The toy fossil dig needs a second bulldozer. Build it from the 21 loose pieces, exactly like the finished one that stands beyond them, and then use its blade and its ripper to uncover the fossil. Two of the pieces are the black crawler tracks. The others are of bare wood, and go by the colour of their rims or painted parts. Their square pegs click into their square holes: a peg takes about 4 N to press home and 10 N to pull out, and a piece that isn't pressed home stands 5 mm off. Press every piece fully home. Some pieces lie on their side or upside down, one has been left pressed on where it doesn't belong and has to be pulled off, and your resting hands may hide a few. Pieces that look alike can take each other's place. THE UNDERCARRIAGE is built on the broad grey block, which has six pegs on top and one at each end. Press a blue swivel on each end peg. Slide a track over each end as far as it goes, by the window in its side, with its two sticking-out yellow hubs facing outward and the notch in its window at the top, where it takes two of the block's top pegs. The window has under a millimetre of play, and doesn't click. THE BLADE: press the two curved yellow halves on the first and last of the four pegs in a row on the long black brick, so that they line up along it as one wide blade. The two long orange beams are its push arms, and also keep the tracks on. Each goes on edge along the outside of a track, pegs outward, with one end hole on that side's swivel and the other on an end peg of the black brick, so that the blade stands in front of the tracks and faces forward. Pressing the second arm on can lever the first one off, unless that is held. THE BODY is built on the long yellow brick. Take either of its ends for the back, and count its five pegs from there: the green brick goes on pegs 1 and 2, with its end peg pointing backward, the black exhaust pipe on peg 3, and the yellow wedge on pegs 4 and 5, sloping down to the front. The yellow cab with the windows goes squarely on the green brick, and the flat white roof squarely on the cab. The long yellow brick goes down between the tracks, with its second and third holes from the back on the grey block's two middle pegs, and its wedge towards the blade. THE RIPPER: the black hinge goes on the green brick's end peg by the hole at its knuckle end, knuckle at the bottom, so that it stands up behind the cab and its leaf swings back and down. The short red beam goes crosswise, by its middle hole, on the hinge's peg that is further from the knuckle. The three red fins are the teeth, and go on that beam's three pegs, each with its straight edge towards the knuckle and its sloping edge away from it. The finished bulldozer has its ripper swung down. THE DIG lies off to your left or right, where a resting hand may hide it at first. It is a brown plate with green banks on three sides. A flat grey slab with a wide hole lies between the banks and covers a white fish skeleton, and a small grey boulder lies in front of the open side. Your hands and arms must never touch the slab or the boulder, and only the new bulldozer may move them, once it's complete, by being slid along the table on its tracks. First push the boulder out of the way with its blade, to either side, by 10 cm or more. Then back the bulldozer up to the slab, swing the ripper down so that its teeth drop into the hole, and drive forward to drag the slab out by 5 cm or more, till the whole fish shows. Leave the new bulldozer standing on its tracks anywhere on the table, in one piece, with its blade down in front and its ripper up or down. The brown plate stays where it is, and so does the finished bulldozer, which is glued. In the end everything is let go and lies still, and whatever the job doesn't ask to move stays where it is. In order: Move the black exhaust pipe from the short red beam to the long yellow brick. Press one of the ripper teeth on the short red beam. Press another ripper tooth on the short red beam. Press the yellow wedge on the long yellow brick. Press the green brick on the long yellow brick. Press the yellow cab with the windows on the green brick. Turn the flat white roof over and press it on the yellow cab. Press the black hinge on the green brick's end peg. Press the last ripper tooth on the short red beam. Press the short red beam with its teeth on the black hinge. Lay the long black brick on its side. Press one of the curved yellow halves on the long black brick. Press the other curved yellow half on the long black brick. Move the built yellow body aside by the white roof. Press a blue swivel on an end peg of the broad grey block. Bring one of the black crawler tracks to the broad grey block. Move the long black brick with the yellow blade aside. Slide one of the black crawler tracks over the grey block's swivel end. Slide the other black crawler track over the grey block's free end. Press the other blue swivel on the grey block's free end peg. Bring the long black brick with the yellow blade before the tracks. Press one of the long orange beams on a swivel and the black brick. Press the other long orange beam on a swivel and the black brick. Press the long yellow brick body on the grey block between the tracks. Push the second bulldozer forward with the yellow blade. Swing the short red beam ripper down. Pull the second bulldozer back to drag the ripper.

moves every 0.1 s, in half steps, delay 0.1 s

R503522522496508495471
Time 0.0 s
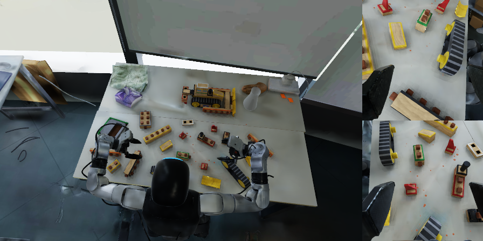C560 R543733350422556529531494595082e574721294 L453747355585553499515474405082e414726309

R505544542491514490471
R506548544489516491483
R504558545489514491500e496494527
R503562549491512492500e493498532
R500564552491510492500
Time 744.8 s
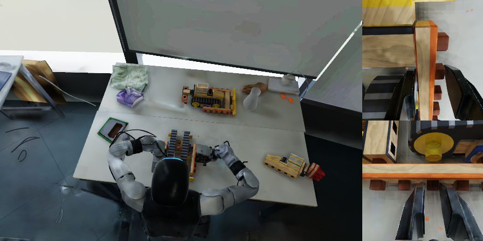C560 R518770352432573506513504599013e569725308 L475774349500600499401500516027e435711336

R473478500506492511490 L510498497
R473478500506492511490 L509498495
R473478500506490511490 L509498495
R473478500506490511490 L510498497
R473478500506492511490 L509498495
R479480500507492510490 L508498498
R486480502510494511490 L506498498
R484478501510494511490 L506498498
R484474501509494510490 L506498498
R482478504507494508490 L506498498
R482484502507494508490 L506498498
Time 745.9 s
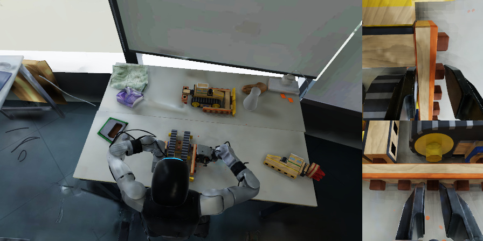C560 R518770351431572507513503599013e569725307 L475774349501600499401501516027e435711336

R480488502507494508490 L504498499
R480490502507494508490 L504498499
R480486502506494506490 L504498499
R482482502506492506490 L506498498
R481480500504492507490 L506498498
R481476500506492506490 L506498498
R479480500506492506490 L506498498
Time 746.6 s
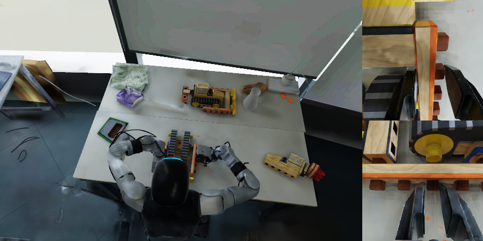C560 R518770351431572508513503599013e569725307 L475774349501600499401501516027e435711336

R479484500507494508490 L506498498
R480488502505494509490 L504498499
R478490503505492509490 L504498499
R479486500505492509490 L504498499
R479480500507492508490 L504498499
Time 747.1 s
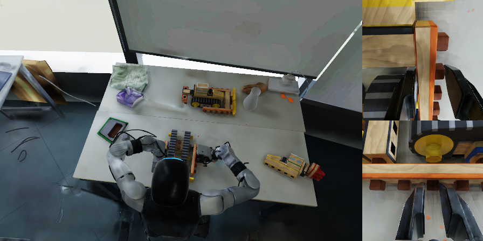C560 R518770351431572507514503599013e569725307 L475774349500600499401501516027e435711336

R479476500507492508490 L506498498
R479474500507492508490 L504498499
R479478500507492508490
R477482501507492508490
R477486501507492508490
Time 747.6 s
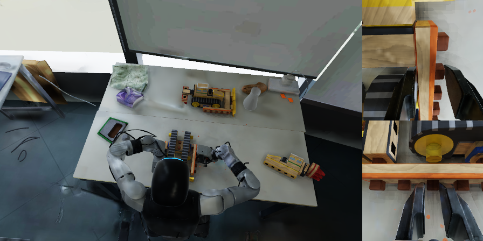C560 R519770351431572508514503599013e570724307 L476774349501600499401501516027e435711336

R477488501507492508490
R477486501507492508490
R477482499505492509490
R477478499505492509490
R477474499505492509490
R477478499505492509490
R477482499506492511490 L503500501
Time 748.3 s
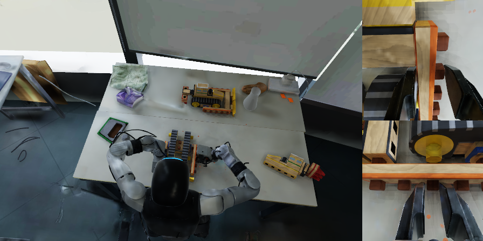C560 R519770351431572507514503599013e570724307 L476773349501600499401501516027e435711336

R475486500507492510490
R475488500507492510490
R475484500507492510490
R475480500507492508490
R472478503505492509490 L504500501
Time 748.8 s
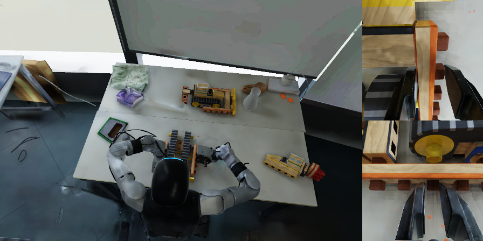C560 R519770351431572508514503599013e570724306 L476773349501600499401501516027e435711336

R468478504506490511490 L506500498499502498490
R466478505506490511490 L506500498
R466478507507490510490 L506500498
R468478504507490510490 L506500498
R469480502507490510490 L506500498
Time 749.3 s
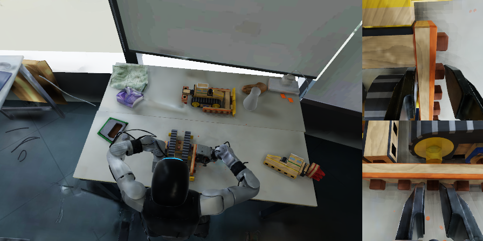C560 R518770351431572508514503599013e569725307 L476773349501600499401501516027e435711336

R471480501507490510490 L506500498
R471478501507490510490 L506500498
R471480501507490510490 L506500498
R471478501507490510490 L505500496
R471478501507490510490 L505500496
R471480501507490510490 L505500496
R471478501507490510490 L505500496
R471478501507490510490 L505500496
R471478501507490510490 L505500496
R471480501507490510490 L505500496
R471480501507490510490 L505500496
R475480500505490509490 L508498499501502496490
R479482500503492510490 L509496503
R479482500501492508490 L509496503
R477484499499492511490 L509496501
R476484497503492510490 L507498502
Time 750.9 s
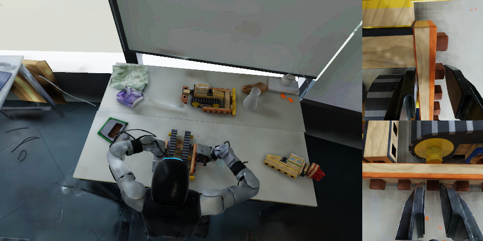C560 R518770352431572507514504599013e569725308 L476773349502600499401502516027e435711336

R476482497506492511490 L507498502
R474480498509492510490 L507498502
R474480498511492509490 L507498502
R473480496507490510490 L505498503501500497490
R474482498503490510490 L505498503
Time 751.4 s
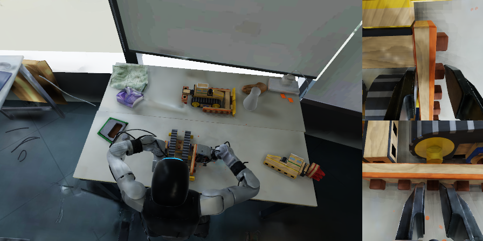C560 R518770352432573508515503599013e569724307 L476773349502600499401502516027e435711336

R474484498501490510490 L505498503
R473484496499490511490 L505498503
R473484496501490510490 L506496504
R473482496505490509490 L506496504
R473482494507490510490 L506498504
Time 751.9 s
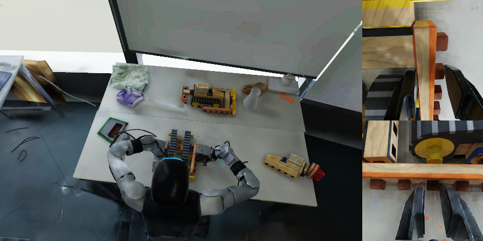C560 R518770352431572507515504599013e569724308 L476773349502600499401502516027e435711336

R473480494509490510490 L506498504
R473482494507490510490 L506496504
R473482494503490510490 L506496504
R473484494499490511490 L504496505
R473484494497488511490 L504496505
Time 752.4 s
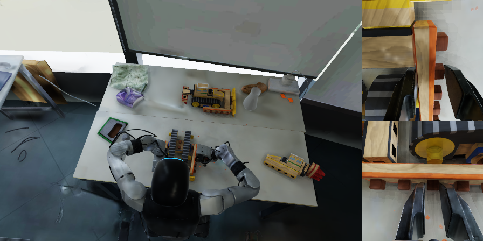C560 R518770352432573508515503599013e569724307 L476773349502600499401502516027e435711336

R473484494500490513490 L504496505503498497490
R473484494506490511490 L504496507
R472482492507490510490 L506496506
R472480492509490510490 L506498506
R472482492506490511490 L506498506
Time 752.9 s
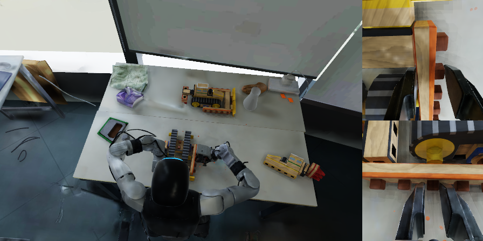C560 R518770351431572508515504599013e569724307 L476773349502600499401502516027e435711336

R473484494501490510490 L504498507
R469482495502488512490 L508498506
R468480498504486511490 L509498503501500497490
R468480498506484511490 L511498501
R466478500507484510490 L510498499499502496490
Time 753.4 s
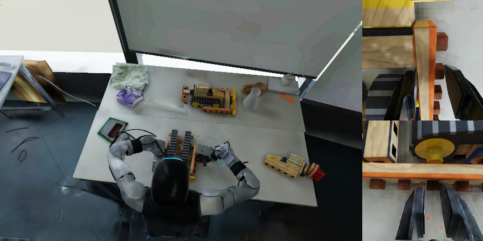C560 R518770351432573507514504599013e569724308 L476773349502600499401502516027e435711336

R469480502507484510490 L510498497
R472480503507486510490 L510498493499504496490
R471480501508488512490 L511498494499504496490
R470480499507488510490 L511500494499504496490
R470480499507488510490 L509500495499504496490
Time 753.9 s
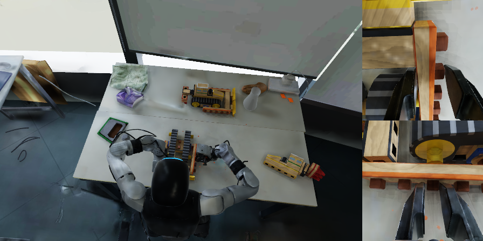C560 R518770352432573506513504599013e569724308 L476773349502600499401502515027e435711336

R470480499507490510490 L509498495499504496490
R470478499507490510490 L509498495499504496490
R470478499507490510490 L509498495499504496490
R470480499507488510490 L511500494499504496490
R470480499508488512490 L509500495499504496490
R470480499507488510490 L509498495499504496490
R470480499507490510490 L509498495499504496490
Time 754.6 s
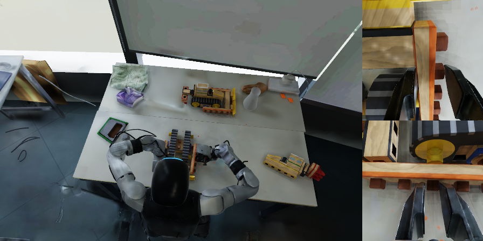C560 R518770352432573506513504599013e569724308 L476773349502600499401502515027e435711336

R472480498507490510490 L511498494499504496490
R472480498507490510490 L511500494499504496490
R470480499507488510490 L509500495499504496490
R475480502507492508490 L510498497499504496490
R482480504506496506490 L510496499499504496490
R482480504506496506490 L510496499498504494490
R480480502505496509490 L508496498499504496490
R477482501505496509490 L508498498499506496490
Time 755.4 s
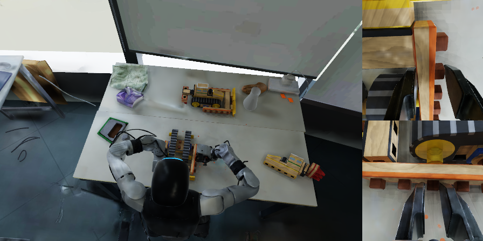C560 R518770352432573506513504599013e569724308 L476773349502600499401502516027e435711336

R477482501505496509490 L506498498499506496490
R475484500505496509490 L506498498501506496490
R475484500505498509490 L506498498501508497490
R474484498505498509490 L506498498501508497490
R477482499503496510490 L508498498499506496490
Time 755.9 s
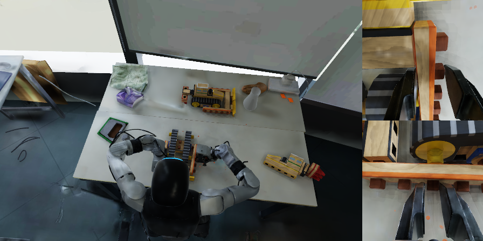C560 R518770351432573507515504599013e569724308 L476773349502600499402502518027e435711336

R475482502503494510490 L508498498499506496490
R475482502505494509490 L510498497499504496490
R478482503505494509490 L510498497
R478482503506494511490 L510498497
R477482501506494511490 L510498497
R478482503506494511490 L510498497
R478482503505494509490 L510498497
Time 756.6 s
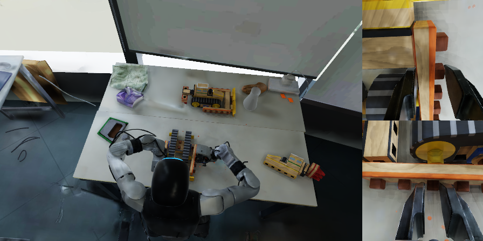C560 R518770351432573507516505599013e569724308 L476773349502600499402503519027e435711336

R476482504505494509490 L510498497
R476484504505494509490 L509498495
R478482503505494509490 L510498497
R477482501505494509490 L510498497
R476482504505494509490 L508498498
R476482504505494509490 L508498498
R475482502505494509490 L509498495
R479484500507494508490 L509498501501502496490
R482484502507494508490 L510496505503500495490
R481486500507494508490 L509498508504498494490
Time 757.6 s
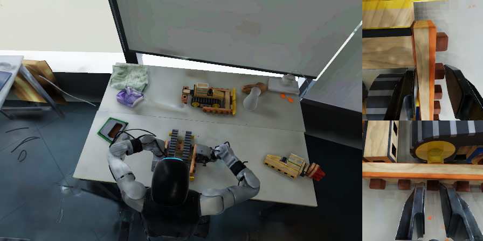C560 R518770351432573507516505599013e569724307 L476773349503600499402503519027e435711336

R478486497505492509490 L507498510507496496490
R477488495505492509490 L506498513509496495490
R475490493503492510490 L504498513510496497490
R475490493503490510490 L504498513510496497490
R474490492503490510490 L504498513508496498490
